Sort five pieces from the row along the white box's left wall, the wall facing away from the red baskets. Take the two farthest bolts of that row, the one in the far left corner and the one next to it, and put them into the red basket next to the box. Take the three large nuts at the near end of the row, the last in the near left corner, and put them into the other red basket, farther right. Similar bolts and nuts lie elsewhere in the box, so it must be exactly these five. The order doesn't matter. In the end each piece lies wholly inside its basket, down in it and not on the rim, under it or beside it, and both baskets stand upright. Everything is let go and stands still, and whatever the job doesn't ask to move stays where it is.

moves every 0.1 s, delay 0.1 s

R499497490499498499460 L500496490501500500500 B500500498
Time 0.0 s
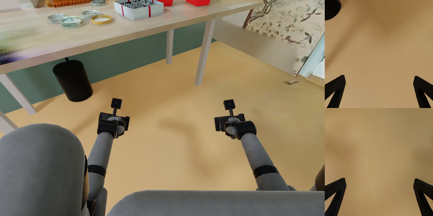C545 R583658382510567573598480504090e576603265 L442658380484567573597523501089e455604263

R497495479498496499460 L502494480502500499500
R495493468492488496460 L503491468506500496500
R491495460487481494461 L502492460509500494500
R492490463486477492478 L505487459513500493500e511513442
R494489466486477491492 L508483462514500492500e516509445
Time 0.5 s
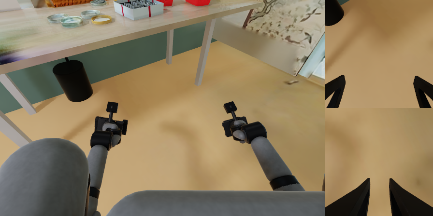C545 R581653371502574567594475524020e586601257 L443650369487558581598518502089e455607248

R491489468485477491500 L512479466515500491500
R490485471486477491500 L512476470515501491500
R491480474487476491500 L511471474515500491500
R493480474487477490500 L511469476515500491500
R493480475487477490500 L511466480516500490500
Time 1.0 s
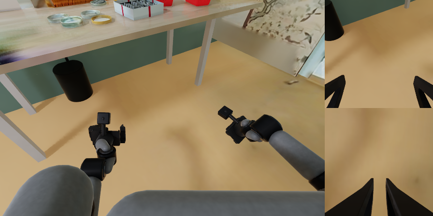C545 R575647355490589545571475566016e606584257 L447636355495535593600505504089e461609226

R492477477487477490500 L509465482516500490500
R492474480488477490500 L508463486516500491500
R491472483488478490500 L507461489516500491500e505496484
R490471486489478490500 L504461493513500492500e500496489
R487470488489477491500 L503461495511500494500
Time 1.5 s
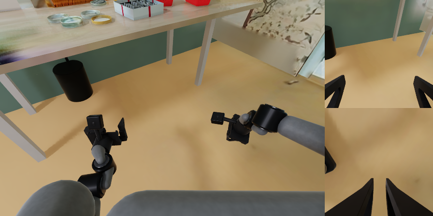C545 R569638341491598517535487593016e615561266 L452618349500509600599489501089e466607215

R485467492490479492500 L501469497507499497500
R483465494491481493500 L500478497503499498500
R484471500496488496500 L498490498e490497498
R486478502499494498500 L498498499e487497499
R493490501e497489506 L500502500
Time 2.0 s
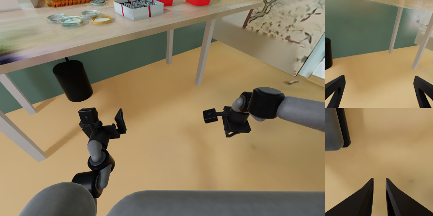C545 R562624336500600500506500600016e614547274 L453606347500500600599485500089e465607213

R495498498e498493504
R498499502
hold
hold
hold
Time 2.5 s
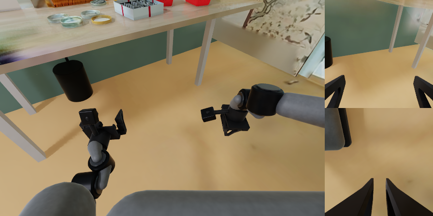C545 R560622336500600500504500600016e613544275 L453606347500501600599485500089e463606213

hold
hold
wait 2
R501493500e500493499 L500493500e501493500
R501486500e500486499 L499486500e500486500
R500480500e500480499 L500480500e500480500
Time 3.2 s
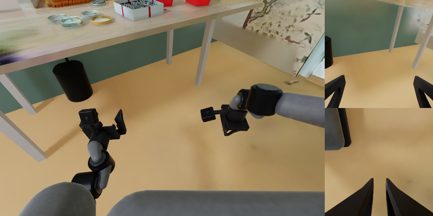C545 R560621336500600500504500600016e613544275 L453606347500501600599485501089e463605213

R500478500e500478499 L500477500e500478500
R501478500e501478499 L500477500e501478500
R501478500e501478499 L500478500e501478500
R501478500e501478499 L500477500e500478500
R501477500e500477499 L501478500e500478500
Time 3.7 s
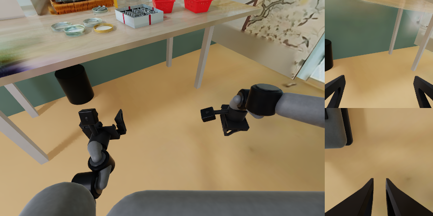C546 R564622338500600500506500600016e617544276 L457606351501500600599485499089e465606216

R501477500e500477499 L501477500e500478500
R500477500e500478500 L500477500e500478500
R499477500e500478500 L500477500e500478500
R500477500e500478500 L500478500e500477500
R500477500e500477499 L500478500e501477500
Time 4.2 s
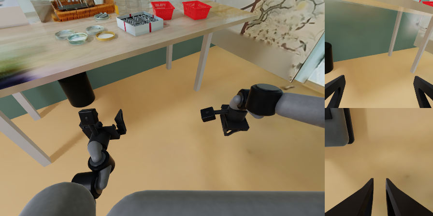C546 R561623335500600500507500600016e612545273 L454607350502500600599485498089e460607215

R500477500e500477500 L500477500e500477500
R500477500e500477499 L501477500e500478500
R501478500e501478499 L501477500e500478500
R501478500e501478499 L500477500e501478500
R500478500e500478499 L500477500e500478500
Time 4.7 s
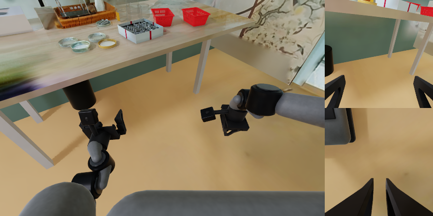C547 R559624336500600500505500600016e612547275 L452609348500500600599485500089e461608213

R500478500e500477500 L501477500e500478500
R501477500e501477499 L501477500e500478500
R501477500e501478499 L500478500e501478500
R500477500e500478499 L500477500e500478500
R499478500e500478500 L501477500e500478500
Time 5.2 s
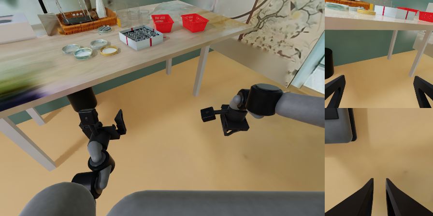C546 R559622336500600500504500600016e612545275 L452607348500500600599485500089e462606213

R500477500e500477500 L501477500e500477500
R500477500e501477499 L500477500e501477500
R500477500e500477499 L500477500e500477500
R500478500e501478499 L501477500e500478500
R501478500e501478499 L501477500e500478500
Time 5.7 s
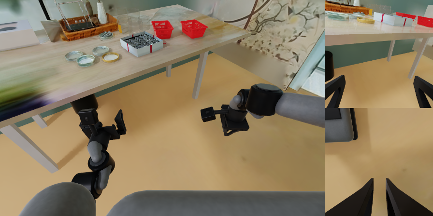C545 R561619335500600500505500600016e614542274 L453604347500500600599485500089e463603212

R500478500e501478499 L500477500e500478500
R500477500e500478499 L500477500e500478500
R500477500e500478499 L501477500e501478500
R500477500e500477499 L501477500e501478500
R500477500e500477499 L500477500e500478500
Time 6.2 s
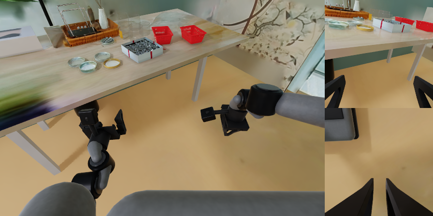C547 R560626336500600500507500600016e612548274 L453610350502500600599485498089e461610215

R500477500e501478499 L500478500e500478500
R500478500e500478499 L501478500e500478500
R500478500e501477499 L501477500e500478500
R500477500e501477499 L500477500e501477500
R500477500e501477499 L500477500e501477500
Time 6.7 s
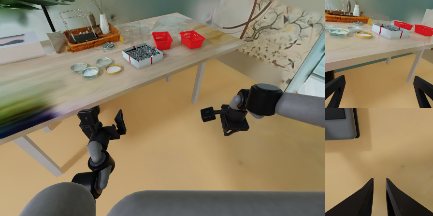C546 R561624339500600500505500600016e614546278 L453608350500500600599485500089e463608216

R500477500e501478499 L501477500e500478500
R500478500e501478499 L501477500e500478500
R500478500e500478499 L500477500e500478500
R500477500e500477499 L500477500e500478500
R500477500e500477499 L501477500e500478500
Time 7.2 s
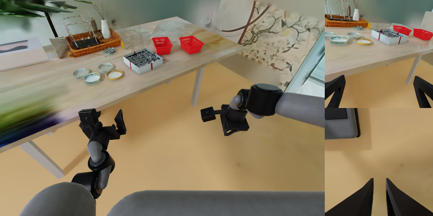C546 R557620339500600500505500600016e609543278 L449605351501500600599485499089e458604217

R500478500e501478499 L500477500e501478500
R500477500e501477499 L500477500e501477500
R500477500e501477499 L501477500e500477500
R500477500e501478499 L501477500e500478500
R500478500e501478499 L500477500e500478500
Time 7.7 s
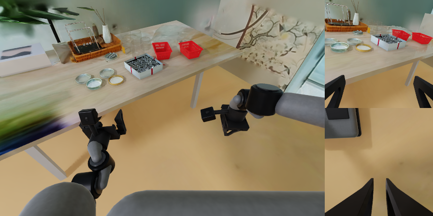C546 R559620336500600500505500600016e612542275 L451604348500500600599485500089e461604214

R500478500e500478499 L500478500e501478500
R500477500e501477499 L501477500e501478500
R500477500e500477499 L501477500e500478500
R500477500e500478499 L501477500e500478500
R501477500e501478499 L500477500e500478500
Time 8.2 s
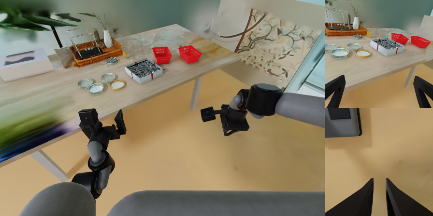C546 R559623335500600500507500600016e610545273 L452607349502500600599485498089e458607214

R500480500e500480499 L500481500e500481500
R500488500e500487500 L500487500e501488500
R500494500e500494499 L500494500e501493500
R500499498e500498499 Le501494499
Re501499499 Le501495499
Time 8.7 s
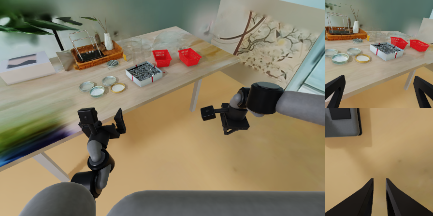C547 R560623333500600500505500600016e613546272 L453608346501500600599485499089e461608211

Re500499499 L501498499e500498499
hold
hold
hold
hold
hold
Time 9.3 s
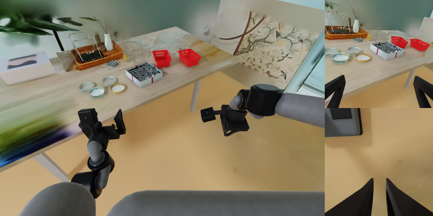C547 R560624333500600500505500600016e613547272 L453608346501500600599485499089e462608211

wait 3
B505499504
B509498508
B514497511
B518496511
B519496512
B519495512
B519495512
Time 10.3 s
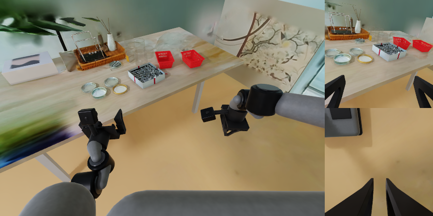C545 R559622339500600500505500600016e612544278 L451606351500500600599485500089e461606216

B519495512
B519495512
B519495512
B519495512
B519495512
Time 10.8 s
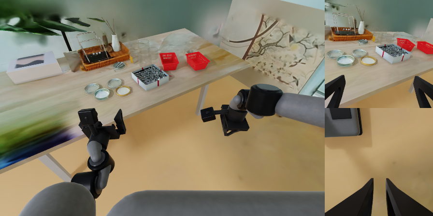C546 R559623338500600500505500600016e612545276 L451607350500500600599485500089e461607215

B519496512
B519496512
B519496512
B519495512
B519495512
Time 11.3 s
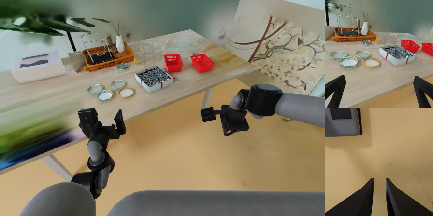C546 R562618337500600500505500600016e614541276 L454602349500500600599485500089e463602214

B519495512
B519495512
B519495512
B519495512
B519495512
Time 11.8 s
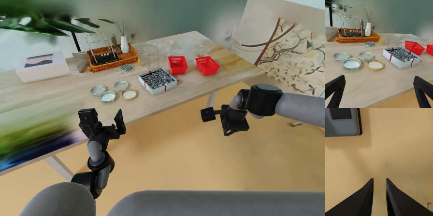C546 R563625341500600500504500600016e616548280 L455609352499500600599485501089e466609217

B519495512
B519495512
B519495513
B519495512
B519495512
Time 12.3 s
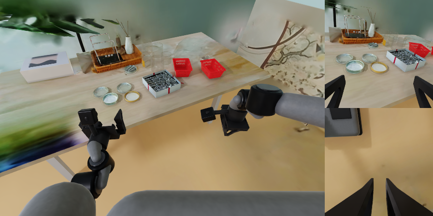C545 R560621340500600500504500600016e613543279 L452604351499500600599485501089e463604216

B519495512
B519495512
B519495512
B519495512
B519496513
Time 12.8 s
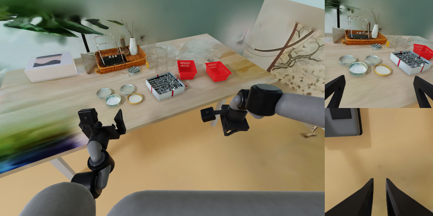C546 R561624336500600500504500600016e614546276 L453608347499500600599485501089e464608213

B518496513
B518496512
B518495512
B519495512
B519495512
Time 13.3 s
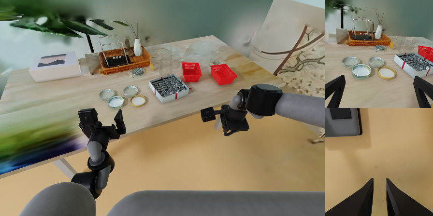C546 R559623338500600500505500600016e612545277 L452606351500500600599485500089e461606216

B519496512
B519496512
B519496512
B519496512
B519496512
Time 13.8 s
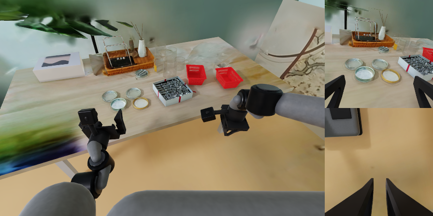C546 R558621339500600500505500600016e611544278 L450605351500500600599485500089e460605216

B519496512
B519497512
B519497512
B519497512
B520497512
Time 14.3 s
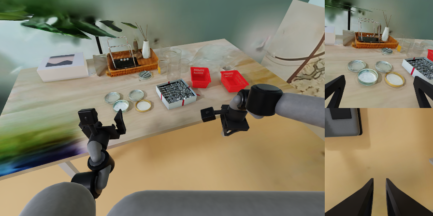C547 R556623339500600500504500600016e609545279 L448607351500500600599485500089e458607216

B520497512
B520498512
B520498512
B519498512
B519497513
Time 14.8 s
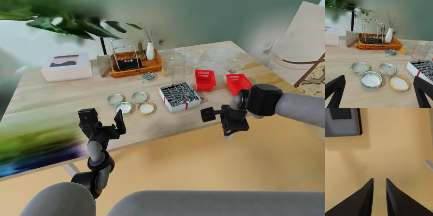C546 R560624336500600500505500600016e613546275 L452608348500500600599485500089e462608213

B519497512
B519497512
B519497512
B520497512
B520497513
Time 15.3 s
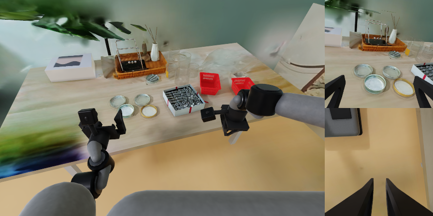C545 R562622337500600500505500600016e615545276 L455606350500500600599485500089e464606215

B520498512
B520498512
B519498512
B519497512
B519497512
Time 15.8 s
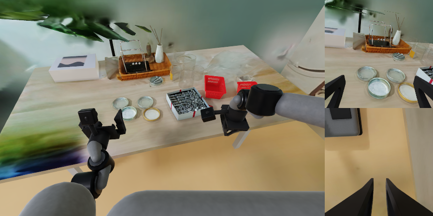C546 R562626336500600500504500600016e615548276 L454609348500500600599485501089e465609213

B519497512
B520497512
B520497512
B520497513
B519497512
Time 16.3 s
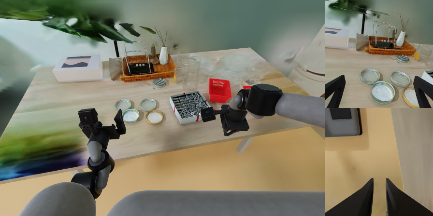C546 R560622335500600500505500600016e613544275 L452606347500500600599485500089e462606213

B519497512
B519498512
B519498512
B520498513
B520497512
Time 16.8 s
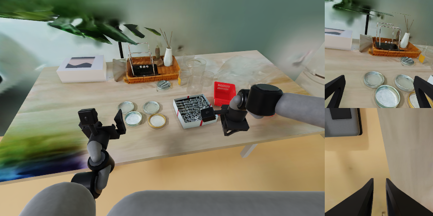C546 R562624338500600500504500600016e615546277 L454608349500500600599485500089e464608215

B520497512
B520497512
B519497512
B519497512
B519497512
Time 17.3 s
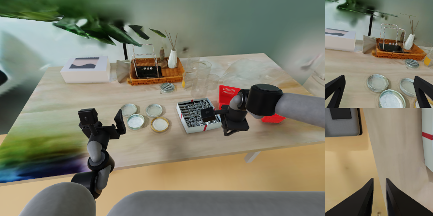C547 R561627336500600500503500600016e615549276 L454611346498500600599485502089e466611212

B519497512
B520497512
B520497512
B520497513
B520497513
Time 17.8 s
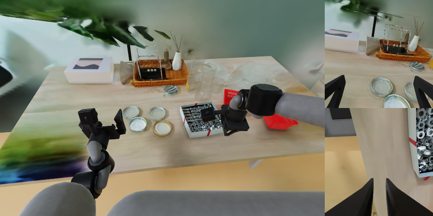C546 R559622334500600500505500600016e611545272 L451606346501500600599485499089e460606211

B520497513
B519497512
B519497512
B519497512
B519497512
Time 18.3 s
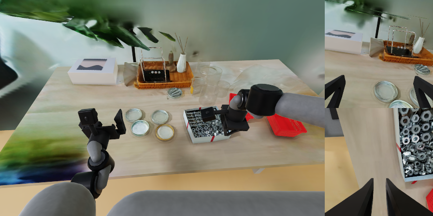C546 R560623335500600500506500600016e613546274 L453607348501500600599485499089e461607213

B520497512
B520497512
B520497512
B520497512
B520497512
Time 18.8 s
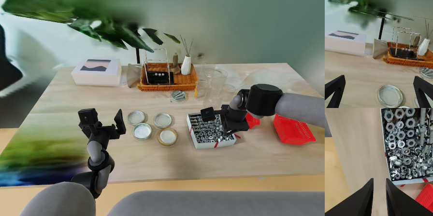C546 R560623338500600500505500600016e613545278 L453606350500500600599485500089e463606216

B519497512
B519497512
B519497512
B520497512
B520497512
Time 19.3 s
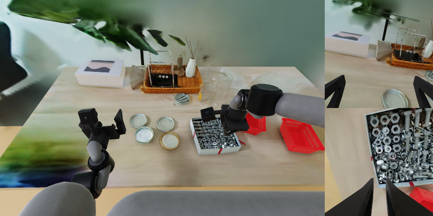C545 R564625340500600500504500600016e617548280 L456609351499500600599485501089e467609217

B520497512
B520497512
B520497513
B519497513
B519497512
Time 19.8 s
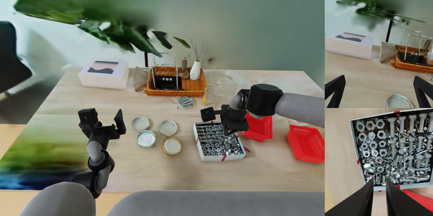C546 R564622337500600500505500600016e616544276 L456606349500500600599485500089e466606214

B519497512
B520497512
B520497512
B520497512
B520497512
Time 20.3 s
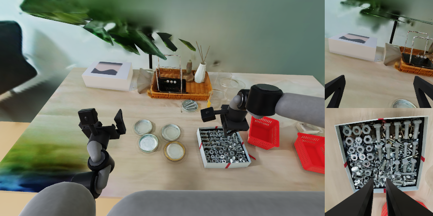C545 R563627339500600500506500600016e615549278 L456610352501500600599485499089e464610218

B520497512
B520497513
B519497512
B514498509
B510499505
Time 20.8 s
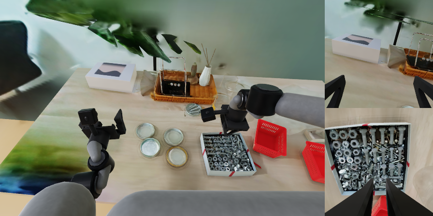C546 R561626335500600500504500600016e614549274 L453610346499500600599485501089e464610212

B505499502
hold
hold
hold
R494503506502500500500
R488507511503499500500
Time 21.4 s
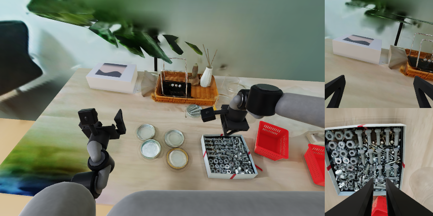C546 R557625334500600500505500600016e609548273 L449609346500500600599485500089e459609211

R481519517507498500500
R478529518510497500500
R482537510508497500500
R488538504506497500500
R495530501503498500500
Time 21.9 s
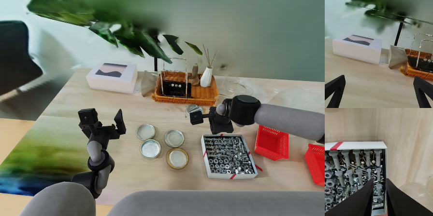C546 R549635342500599514501486599016e605557276 L449609346500500600599485500089e459609211

R497522498
R499510499
R499503501
hold
hold
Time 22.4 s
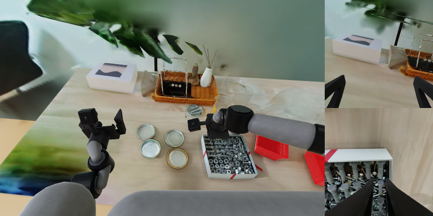C546 R549642341500599515500485599016e603563276 L449609346500500600599485500089e459609211

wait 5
R499501499
R499503499
R499504499
R499505499
R499506499
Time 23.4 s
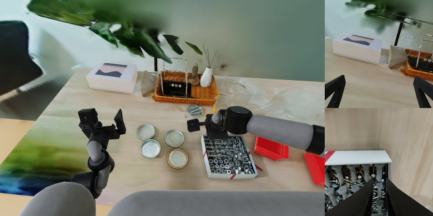C546 R548644342500599516500484599016e603564276 L449609346500500600599485500089e459609211

R499506499
R499504499
R500503499
R500501501
R500501502
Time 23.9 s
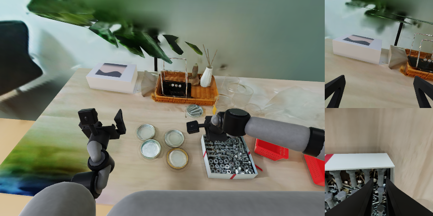C546 R548647342500599515500485599016e602565276 L449609346500500600599485500089e459609211

R499500504
R499500504
R500502503
R500503502
R501503501
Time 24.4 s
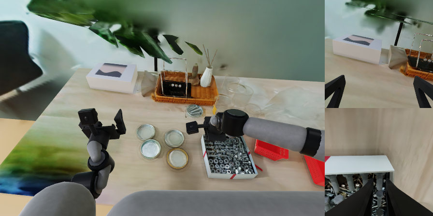C546 R548648342500599515500485599016e601566277 L449609346500500600599485500089e459609211

R500502502
R501502502
R500502503
R500501502
R500501502
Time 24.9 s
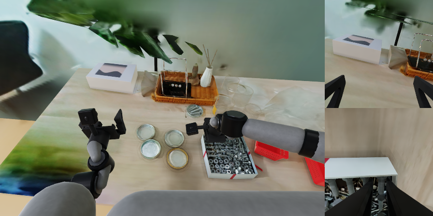C546 R548650342500599514500486599017e601567277 L449609346500500600599485500089e459609211

R501501502501500500488
R500501502501499500488
R501500502501500500495
R501498501
R500497500
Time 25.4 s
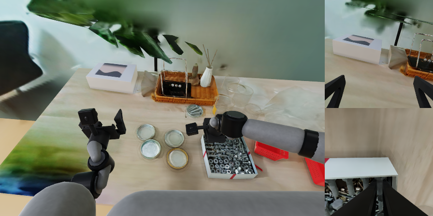C546 R548650342500599515499485599007e601567277 L449609346500500600599485500089e459609211

R501498499
R501498499
R501498499
R501498499
R501498499
R500498500
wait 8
R501489498
R502479496
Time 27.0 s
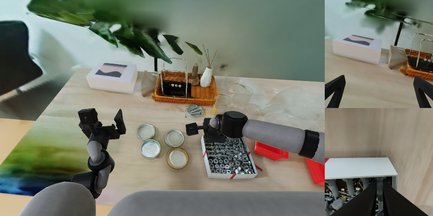C546 R548649342500599515499485599007e602566276 L449609346500500600599485500089e459609211

R508466497
R515459499
R535466500498499499500
R553475503497498499500
R569490500495498498500
